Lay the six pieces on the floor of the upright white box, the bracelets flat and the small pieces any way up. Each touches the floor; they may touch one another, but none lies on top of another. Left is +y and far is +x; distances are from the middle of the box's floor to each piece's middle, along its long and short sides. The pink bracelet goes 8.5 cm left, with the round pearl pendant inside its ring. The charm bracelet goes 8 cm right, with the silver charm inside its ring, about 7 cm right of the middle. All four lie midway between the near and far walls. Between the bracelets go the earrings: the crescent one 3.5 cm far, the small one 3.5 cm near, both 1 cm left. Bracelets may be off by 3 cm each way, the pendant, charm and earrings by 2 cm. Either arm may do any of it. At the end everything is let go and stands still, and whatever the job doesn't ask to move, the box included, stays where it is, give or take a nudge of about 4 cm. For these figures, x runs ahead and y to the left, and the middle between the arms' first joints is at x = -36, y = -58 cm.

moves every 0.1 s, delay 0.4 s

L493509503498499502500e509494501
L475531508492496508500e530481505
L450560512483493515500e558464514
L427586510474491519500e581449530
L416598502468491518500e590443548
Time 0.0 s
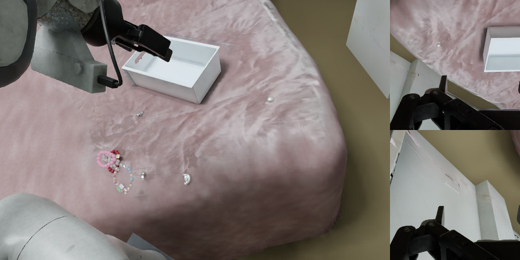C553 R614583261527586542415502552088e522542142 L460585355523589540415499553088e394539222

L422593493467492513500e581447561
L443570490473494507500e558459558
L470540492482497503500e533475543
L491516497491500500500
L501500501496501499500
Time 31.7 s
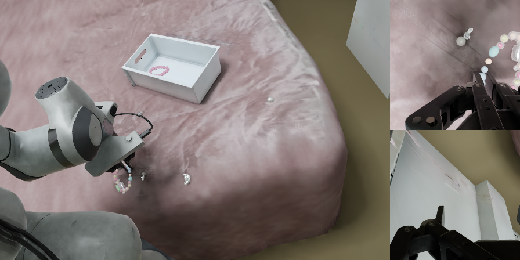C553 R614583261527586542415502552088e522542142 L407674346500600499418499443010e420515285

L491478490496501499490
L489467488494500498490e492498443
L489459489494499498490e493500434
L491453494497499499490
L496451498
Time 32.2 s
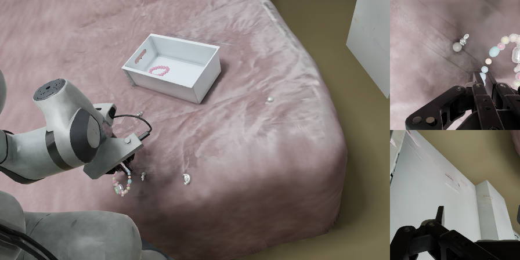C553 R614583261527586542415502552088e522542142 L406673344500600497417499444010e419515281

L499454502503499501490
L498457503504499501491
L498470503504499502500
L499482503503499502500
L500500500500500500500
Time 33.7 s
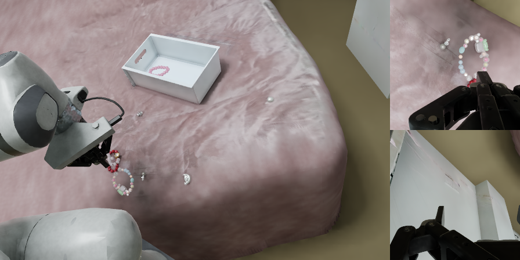C553 R614583261527586542415502552088e522542142 L403651338503600494418500443007e419518246

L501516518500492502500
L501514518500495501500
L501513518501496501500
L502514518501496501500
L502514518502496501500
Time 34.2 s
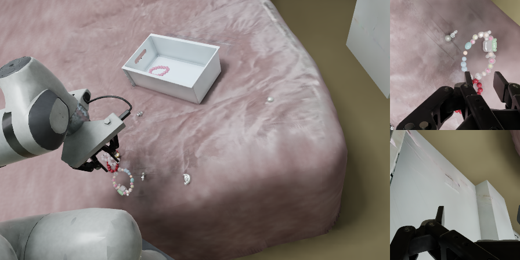C553 R614583261527586542415502552088e522542142 L403656341502600495429498430033e419516255

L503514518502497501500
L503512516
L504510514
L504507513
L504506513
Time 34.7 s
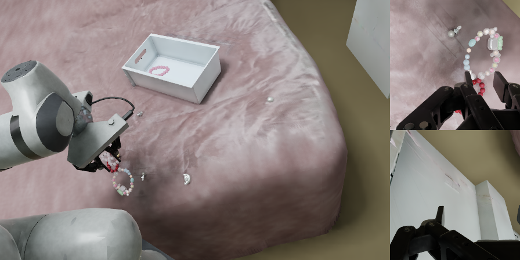C553 R614583261527586542415502552088e522542142 L403659342501600496431498427033e419515260

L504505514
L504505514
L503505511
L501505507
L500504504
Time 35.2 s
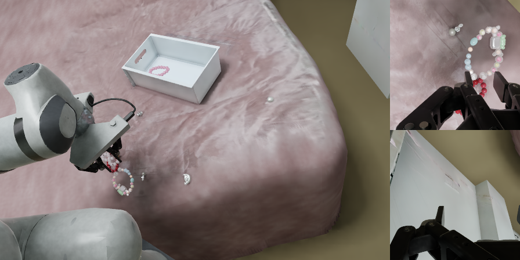C553 R614583261527586542415502552088e522542142 L403661343501600497432498427033e419514263

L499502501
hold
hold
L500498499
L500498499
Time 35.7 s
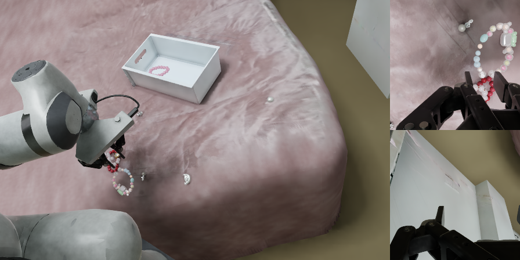C553 R614583261527586542415502552088e522542142 L404662346500600497433498426033e419514268

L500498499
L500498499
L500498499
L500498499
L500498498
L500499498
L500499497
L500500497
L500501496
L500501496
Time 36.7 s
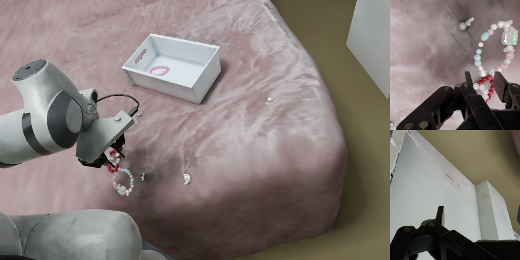C553 R614583261527586542415502552088e522542142 L403662347500600497433498426033e419514269

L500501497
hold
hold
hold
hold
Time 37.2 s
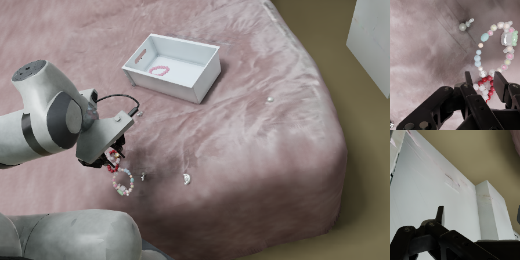C553 R614583261527586542415502552088e522542142 L404662347501600498433499426033e419514268

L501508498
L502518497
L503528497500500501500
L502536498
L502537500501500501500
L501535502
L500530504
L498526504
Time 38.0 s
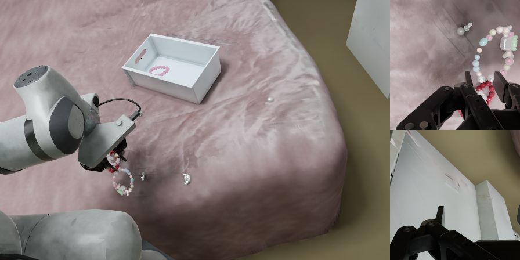C553 R614583261527586542415502552088e522542142 L404665345501600498433499425033e419514271

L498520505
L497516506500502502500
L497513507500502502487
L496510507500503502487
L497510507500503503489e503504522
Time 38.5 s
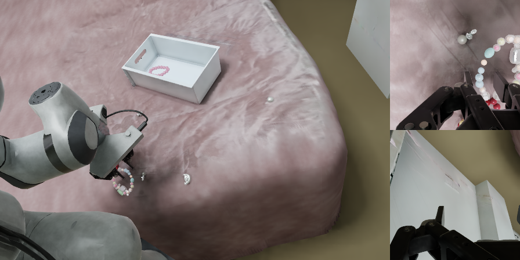C553 R614583261527586542415502552088e522542142 L405674344502600499435500424033e419515284

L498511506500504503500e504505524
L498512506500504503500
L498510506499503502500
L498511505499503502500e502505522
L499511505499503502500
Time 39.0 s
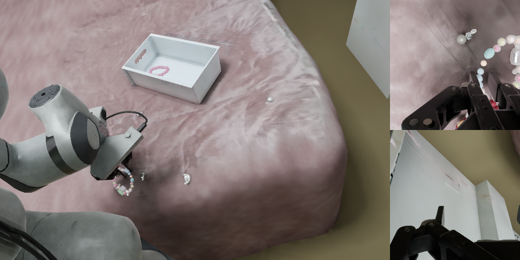C553 R614583261527586542415502552088e522542142 L405675344502600499436501423019e419515285

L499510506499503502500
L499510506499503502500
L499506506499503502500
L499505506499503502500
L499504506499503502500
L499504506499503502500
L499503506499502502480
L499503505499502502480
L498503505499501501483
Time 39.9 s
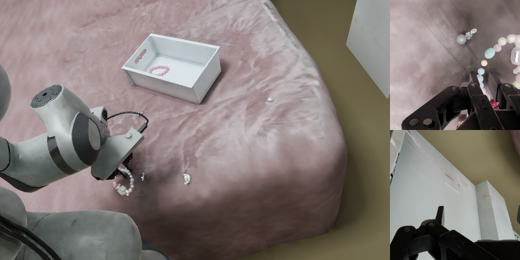C553 R614583261527586542415502552088e522542142 L405675344501600499435500424019e419515286

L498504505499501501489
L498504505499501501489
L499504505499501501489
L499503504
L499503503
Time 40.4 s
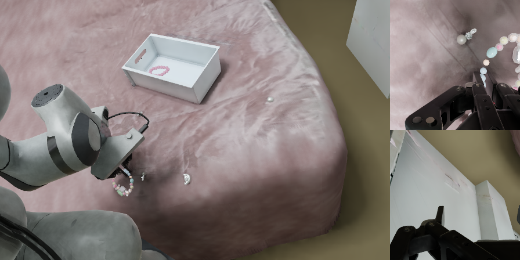C553 R614583261527586542415502552088e522542142 L405675344501600499434500425011e419515286

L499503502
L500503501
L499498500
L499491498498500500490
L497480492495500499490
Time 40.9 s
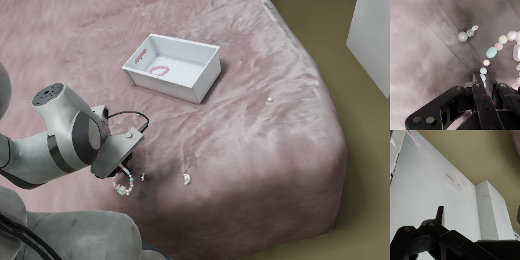C553 R614583261527586542415502552088e522542142 L405675345500600499433500425011e419515287

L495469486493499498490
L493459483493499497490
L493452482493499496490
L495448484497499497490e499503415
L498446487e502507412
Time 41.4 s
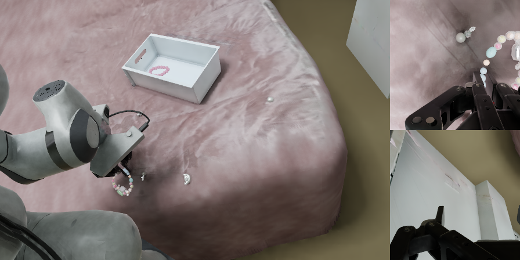C553 R614583261527586542415502552088e522542142 L404674344500600495433496426011e419515284

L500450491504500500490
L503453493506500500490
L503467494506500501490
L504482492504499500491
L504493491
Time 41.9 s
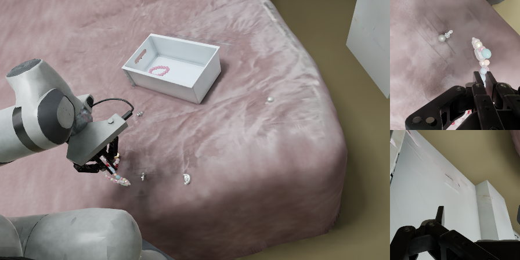C553 R614583261527586542415502552088e522542142 L401660339503599486433492426011e419514265

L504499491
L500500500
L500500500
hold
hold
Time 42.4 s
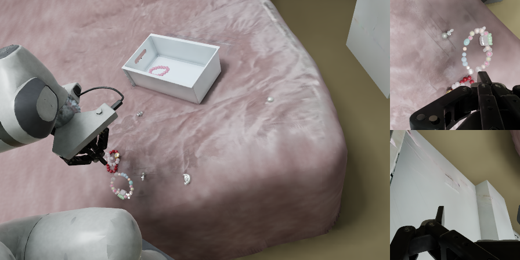C553 R614583261527586542415502552088e522542142 L401650339503600491433495426000e419517250

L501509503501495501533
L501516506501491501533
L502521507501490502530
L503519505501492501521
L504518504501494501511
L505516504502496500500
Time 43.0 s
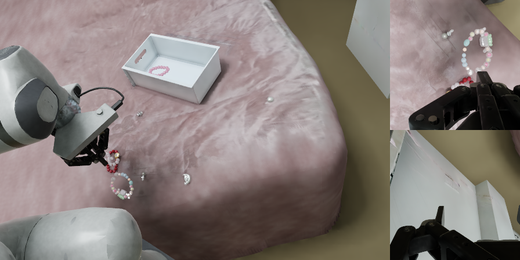C553 R614583261527586542415502552088e522542142 L401651340503600491435495424007e419517251

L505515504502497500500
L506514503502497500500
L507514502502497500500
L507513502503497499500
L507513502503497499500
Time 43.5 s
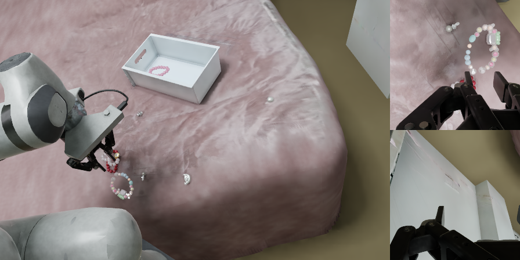C553 R614583261527586542415502552088e522542142 L400656341501600491442494419033e419515259

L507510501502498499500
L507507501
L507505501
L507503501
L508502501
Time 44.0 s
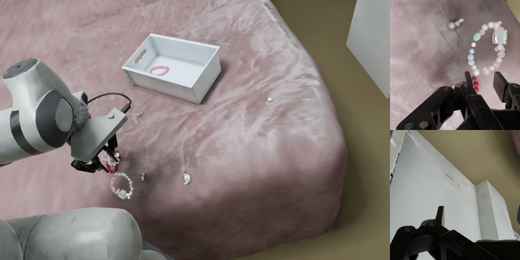C553 R614583261527586542415502552088e522542142 L400660342500600492444494418033e419514264

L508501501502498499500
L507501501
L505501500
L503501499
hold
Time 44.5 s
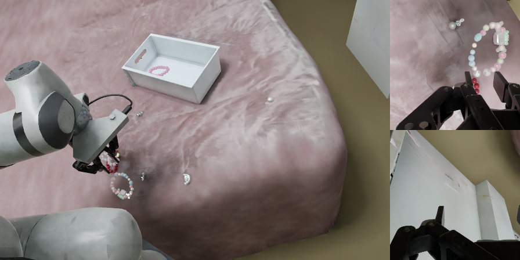C553 R614583261527586542415502552088e522542142 L401662342501600493444494417033e419514266

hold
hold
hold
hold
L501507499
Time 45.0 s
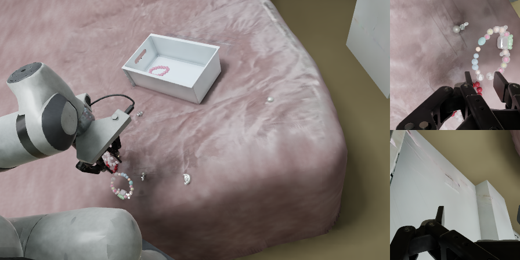C553 R614583261527586542415502552088e522542142 L402662342501600494445495417033e419514266

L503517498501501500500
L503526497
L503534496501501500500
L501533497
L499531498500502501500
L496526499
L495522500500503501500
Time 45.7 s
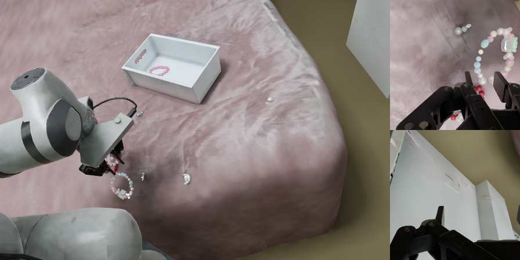C553 R614583261527586542415502552088e522542142 L403665342501600496446498416033e419514269

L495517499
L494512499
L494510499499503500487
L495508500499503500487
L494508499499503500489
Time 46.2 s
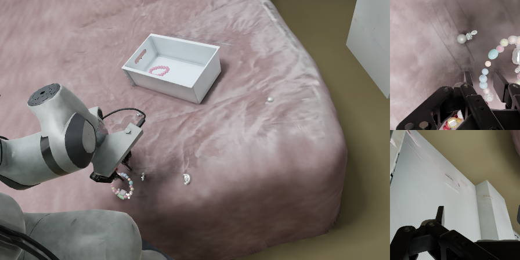C553 R614583261527586542415502552088e522542142 L405674342501600498447499415033e419514282

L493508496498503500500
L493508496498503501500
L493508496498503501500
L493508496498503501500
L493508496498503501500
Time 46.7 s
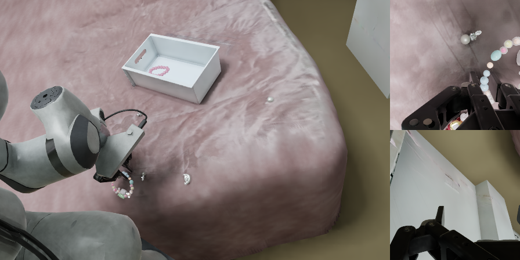C553 R614583261527586542415502552088e522542142 L405675343501600499447500415019e419515285

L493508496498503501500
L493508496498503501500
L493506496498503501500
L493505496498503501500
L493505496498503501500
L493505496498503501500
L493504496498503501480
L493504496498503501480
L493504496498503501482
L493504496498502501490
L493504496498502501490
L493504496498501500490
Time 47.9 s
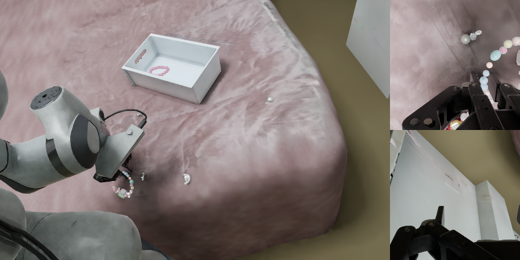C553 R614583261527586542415502552088e522542142 L405675343501600500446500416014e419515285

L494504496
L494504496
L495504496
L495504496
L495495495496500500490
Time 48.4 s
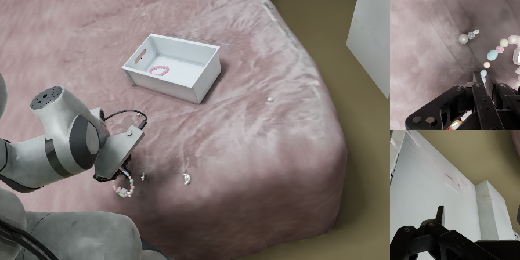C553 R614583261527586542415502552088e522542142 L405675343501600499445500417010e419515285

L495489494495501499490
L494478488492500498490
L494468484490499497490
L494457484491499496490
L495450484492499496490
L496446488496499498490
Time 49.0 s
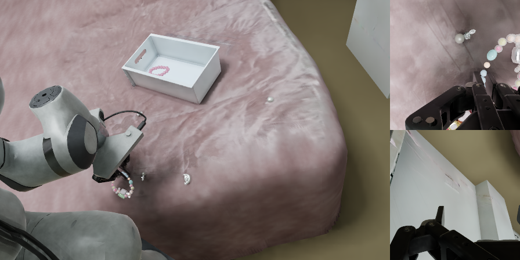C553 R614583261527586542415502552088e522542142 L404675341501600496444497417010e418515283

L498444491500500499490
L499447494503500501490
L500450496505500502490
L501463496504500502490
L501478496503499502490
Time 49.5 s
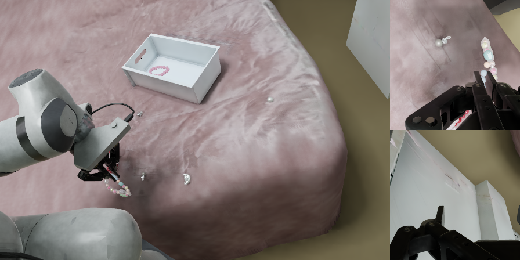C553 R614583261527586542415502552088e522542142 L402664335505599484444490418010e419514266

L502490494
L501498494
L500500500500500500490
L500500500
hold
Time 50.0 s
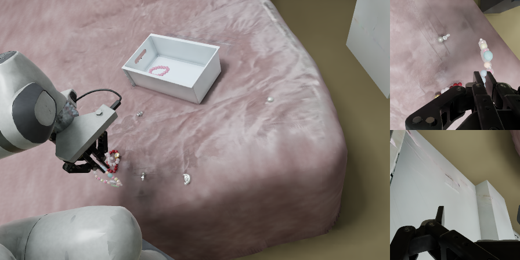C553 R614583261527586542415502552088e522542142 L402651335505599489444493417010e421518248

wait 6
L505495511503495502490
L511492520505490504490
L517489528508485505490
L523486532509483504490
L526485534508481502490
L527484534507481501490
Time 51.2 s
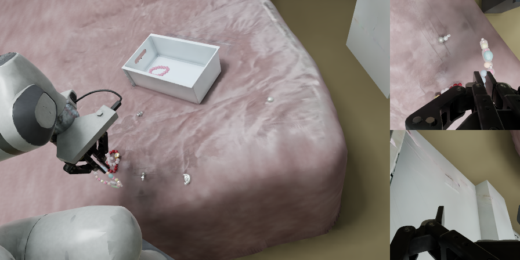C553 R614583261527586542415502552088e522542142 L402651336504599490446494416010e421518247

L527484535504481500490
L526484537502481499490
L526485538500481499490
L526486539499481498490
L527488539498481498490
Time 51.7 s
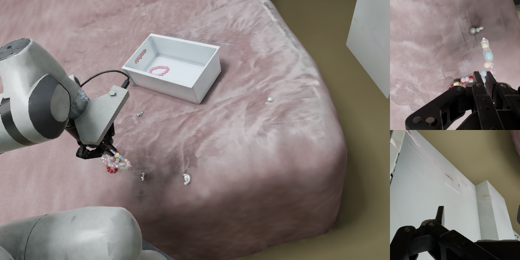C553 R614583261527586542415502552088e522542142 L408647346499600501464500407010e423517248

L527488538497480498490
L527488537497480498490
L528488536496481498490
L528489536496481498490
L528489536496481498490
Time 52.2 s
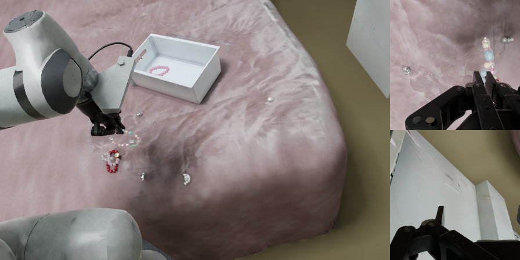C553 R614583261527586542415502552088e522542142 L415642358499600504486504401010e424516254

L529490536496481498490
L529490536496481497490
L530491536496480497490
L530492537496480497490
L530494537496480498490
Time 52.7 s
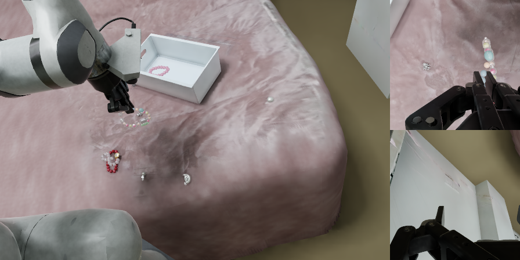C553 R614583261527586542415502552088e522542142 L422637371498600505509505401010e426514264

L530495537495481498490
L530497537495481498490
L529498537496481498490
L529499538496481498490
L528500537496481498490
